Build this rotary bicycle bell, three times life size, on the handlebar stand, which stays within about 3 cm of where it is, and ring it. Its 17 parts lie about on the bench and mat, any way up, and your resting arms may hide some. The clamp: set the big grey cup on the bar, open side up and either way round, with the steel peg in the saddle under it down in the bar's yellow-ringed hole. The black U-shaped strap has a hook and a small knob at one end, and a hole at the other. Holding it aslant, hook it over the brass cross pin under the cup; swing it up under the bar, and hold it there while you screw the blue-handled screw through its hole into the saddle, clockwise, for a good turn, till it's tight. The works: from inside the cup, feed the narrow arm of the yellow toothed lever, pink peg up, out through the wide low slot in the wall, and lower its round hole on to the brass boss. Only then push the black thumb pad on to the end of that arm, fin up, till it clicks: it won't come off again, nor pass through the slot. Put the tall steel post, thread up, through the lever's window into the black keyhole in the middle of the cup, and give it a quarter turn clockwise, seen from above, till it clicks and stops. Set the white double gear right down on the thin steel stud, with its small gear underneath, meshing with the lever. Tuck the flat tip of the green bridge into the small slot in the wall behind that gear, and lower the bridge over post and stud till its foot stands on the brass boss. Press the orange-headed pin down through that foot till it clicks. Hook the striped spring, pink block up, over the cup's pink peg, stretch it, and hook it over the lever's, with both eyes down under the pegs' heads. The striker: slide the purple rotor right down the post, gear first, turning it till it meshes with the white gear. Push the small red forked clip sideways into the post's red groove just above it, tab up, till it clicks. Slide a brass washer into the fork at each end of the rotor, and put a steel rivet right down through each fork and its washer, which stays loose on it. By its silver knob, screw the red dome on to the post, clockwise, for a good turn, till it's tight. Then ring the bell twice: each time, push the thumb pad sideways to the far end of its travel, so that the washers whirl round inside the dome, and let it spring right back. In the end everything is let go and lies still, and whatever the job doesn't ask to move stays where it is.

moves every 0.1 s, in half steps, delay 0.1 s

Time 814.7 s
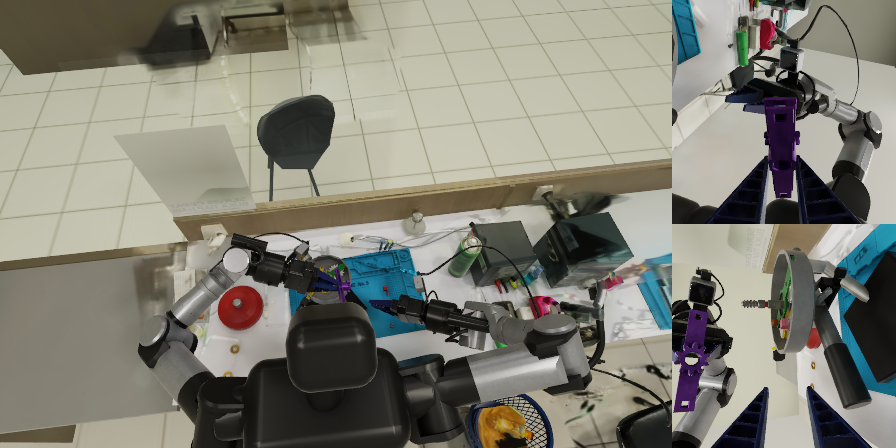C560 R520778339413532537535594502033e610701289 L498752343596524488526405516024e388743305

R529554479503500456500e490458490
R523540477503496468500e491466496
R514522483501498481500e493480500
R506510492498500492500e497490501
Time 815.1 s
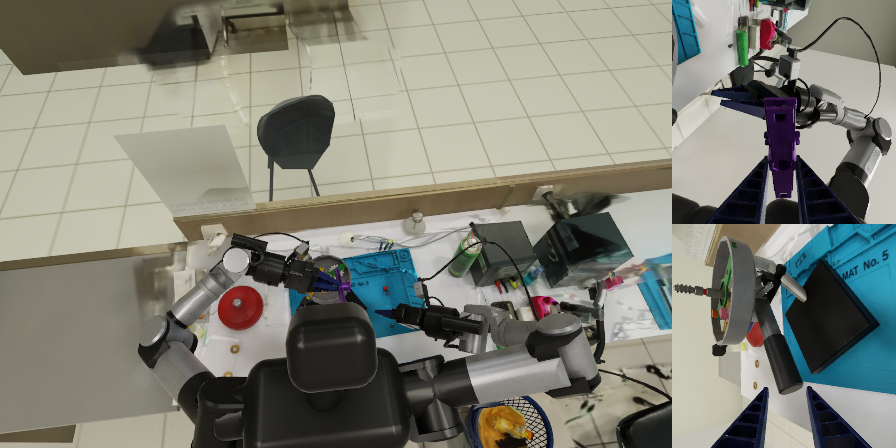C560 R525787335423551538557582504033e608694288 L498752343596524488526405516024e388743305

R498502496
R499500497
hold
hold
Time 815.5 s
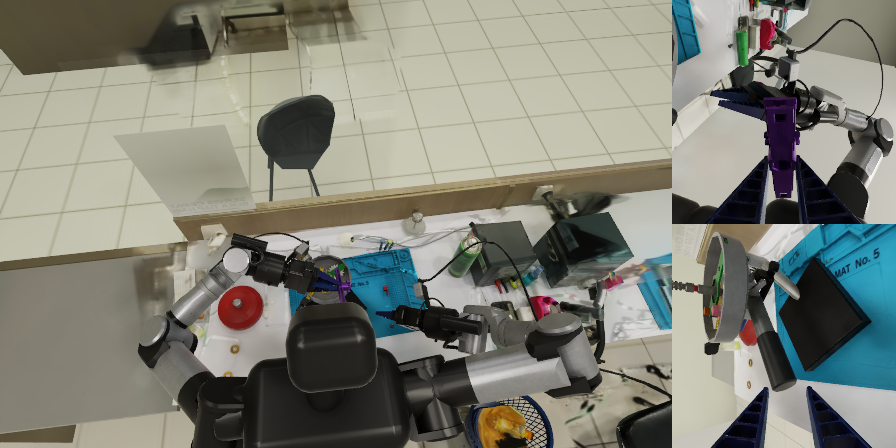C560 R526787335423552538557582504033e608694288 L498752343596524488526405516024e388743305

R498502499e502504501
R501510503499500497500e503508502
R503522507500500493500e505516503
R504532512503500488500e507522505
R506540516503500485500e507528507
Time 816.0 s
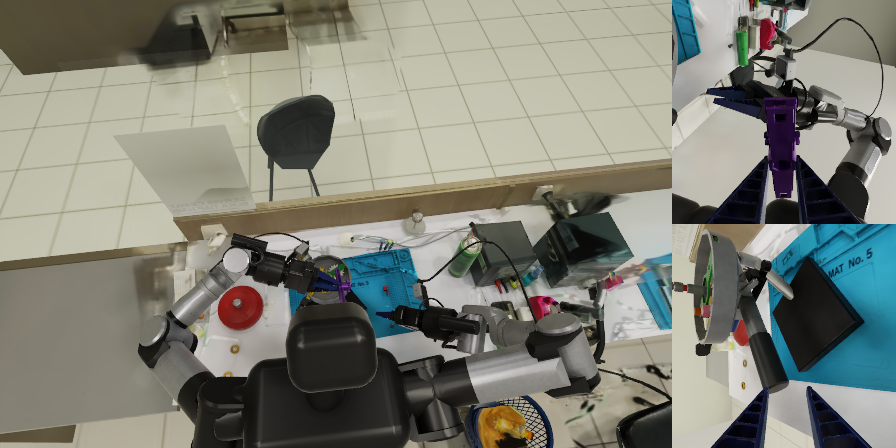C560 R526792336426556538562579505033e609696288 L498752343596524488526405516024e388743305

R508546517500500483500e508532510
R509550523502500479500e507538512
R508552527504500476500e507542515
R510552528505500475500e505544518
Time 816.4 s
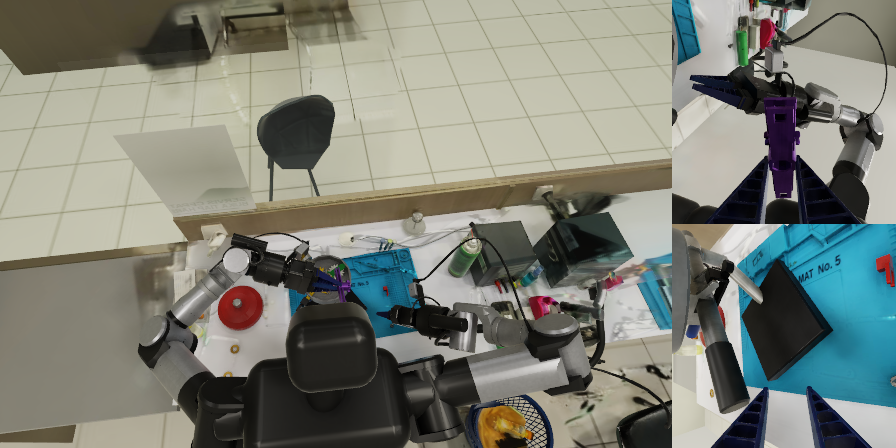C560 R528804341437567539575566505033e610705291 L498752343596524488526405516024e388743305

R511552530504500473500e503546521
R513552531504500473500e499548526
R512548532505500472500e495550528
R513544533504500469500e491550530
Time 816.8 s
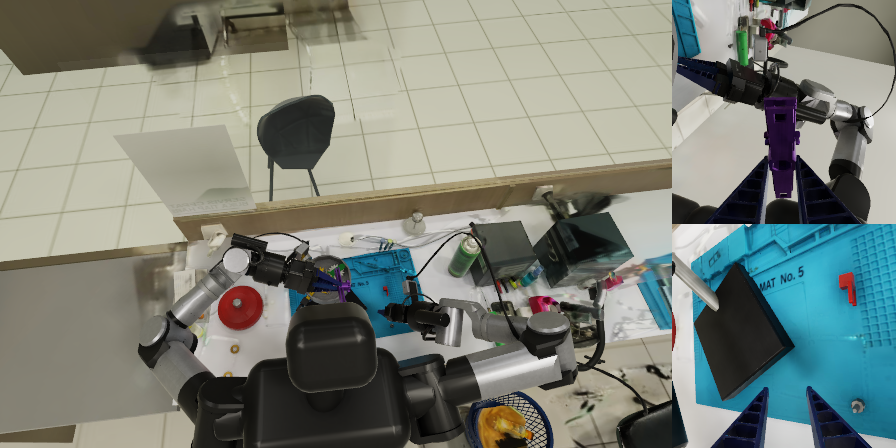C560 R531814346450577541585552507033e610713295 L498752343596524488526405516024e388743305

R512538535504500469500e487550533
R512532535506500470500e485546533
R512524535508498471500e482542534
R512518532506500473500e479538534
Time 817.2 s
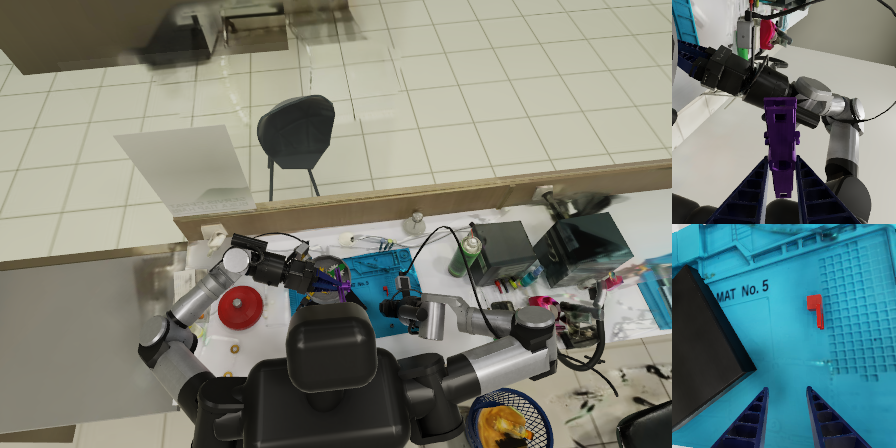C560 R534821353469584544595531508033e607723302 L498752343596524488526405516024e388743305

R512512532506500473500e479536534
R510506528505500475500e477532533
R508500527506500477500e477528530
R507496524506500480500e479524527
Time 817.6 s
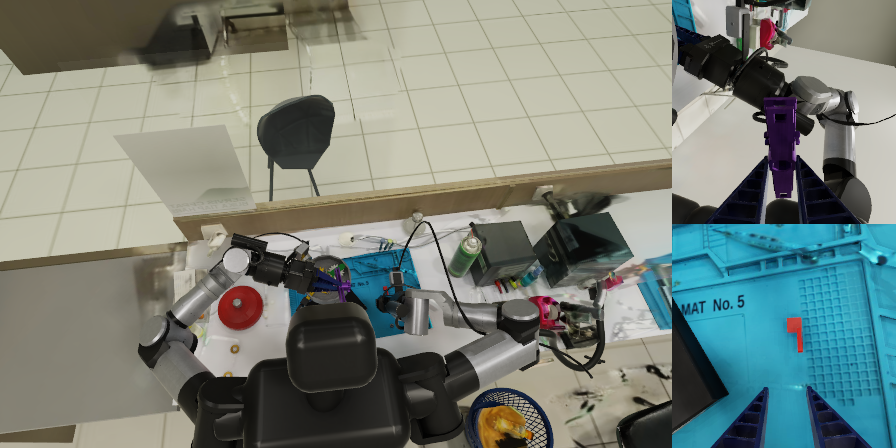C560 R537823358485587547599513509033e603730308 L498752343596524488526405516024e388743305

R508494520505500482500e480518523
R506494516503500485500e482514519
R503494514502500489500e487510515
R502496508503500495500e492506509
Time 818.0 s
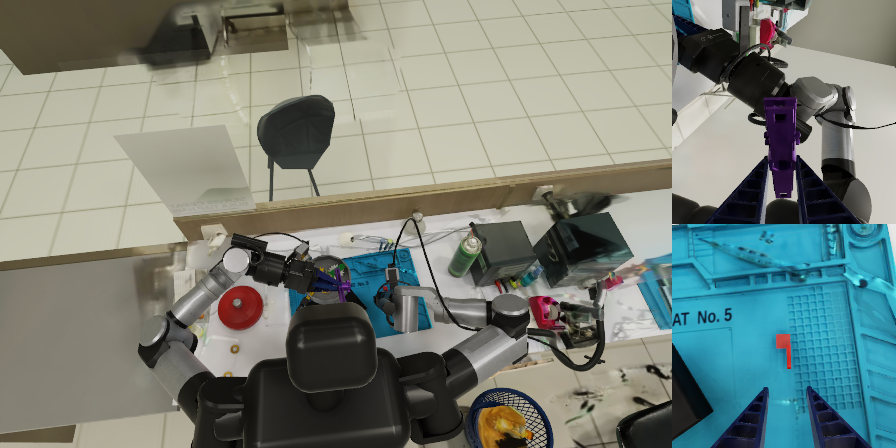C560 R538822361494587549600502509033e600733312 L498752343596524488526405516024e388743305

R499498504e498502503
hold
hold
hold
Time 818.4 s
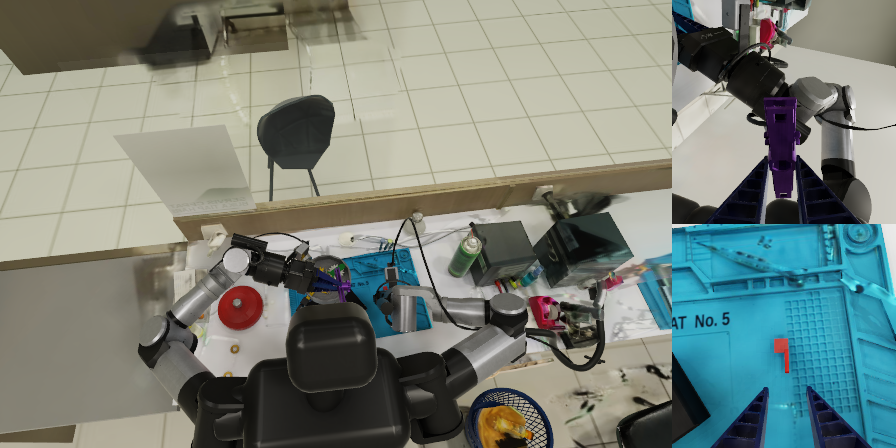C560 R538822362495586550600501509033e599733313 L497752343596526488527406518024e387740306

hold
L495500507492492512490
L490500515486486524490
L489500517487484530490
L491500516485484529490
L491500516484484530490
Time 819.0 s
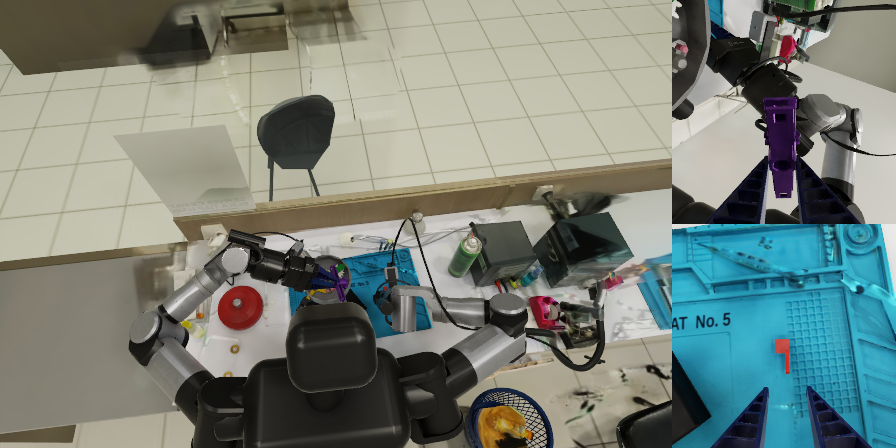C560 R538822362495586550600501509033e599733313 L495752347590544495543416533024e386731308

L490500518484484530490
L488500518487484530490
L488500518485482529490
L488500518484482530490
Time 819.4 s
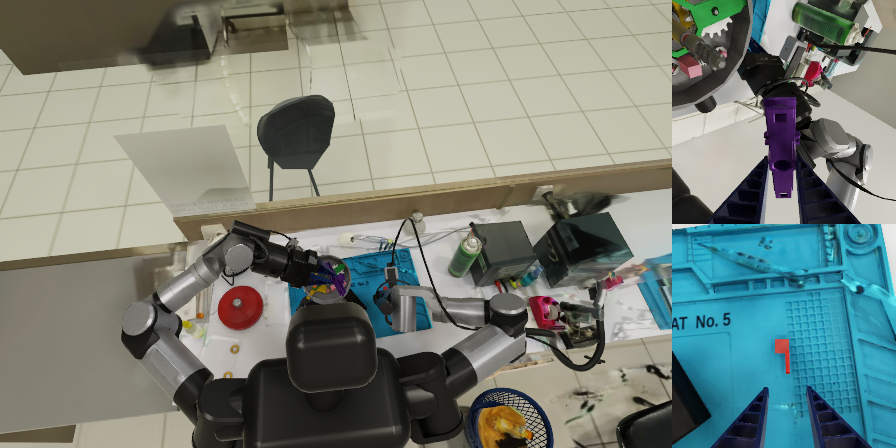C560 R538822362495586550600501509033e599733313 L493752350581559499552429547024e387721311

L486500520484484530490
L488498521484484530490
L488498521484482530490
L488498521485482529490
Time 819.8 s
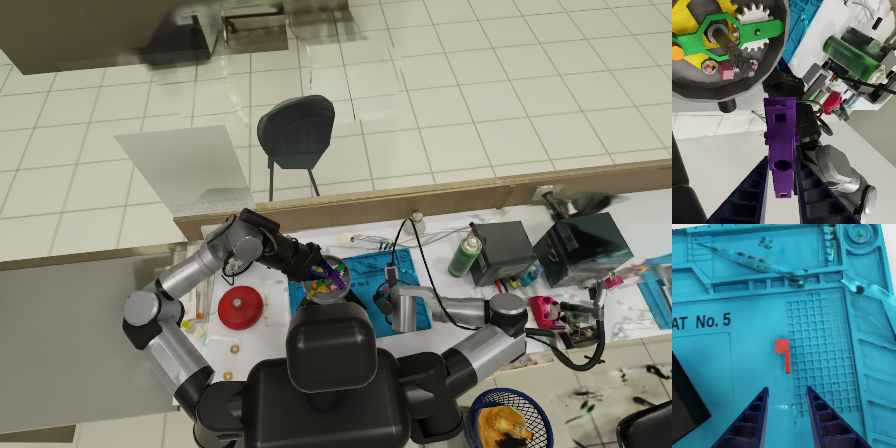C560 R538822362495586550600501509033e599733313 L490752353564577500559451564024e394710316

L488500521485484529490
L488500521484484530490
L487498523484482530490
L487498523484482530490
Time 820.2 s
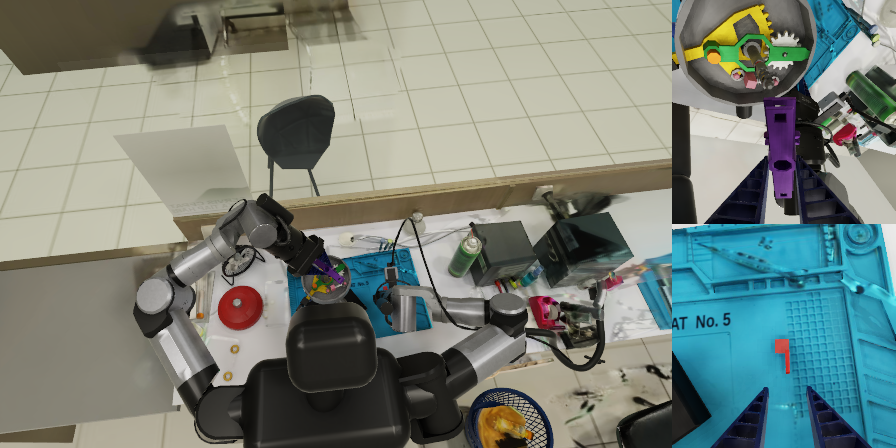C560 R538822362495586550600501509033e599733313 L487752356548588496560470575024e403703320

L487498523484482530490
L489500524485480529490
L487502523485480529490
L491512516491488520490
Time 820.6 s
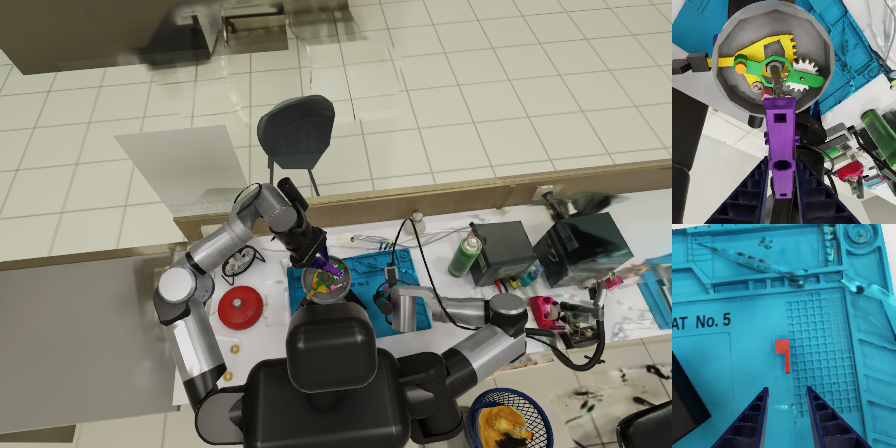C560 R538822362495586550600501509033e599733313 L485752360528595490553493585024e415698324

L495518511496494509490
L494520505497496505490
L498518503497496505490
L498518503
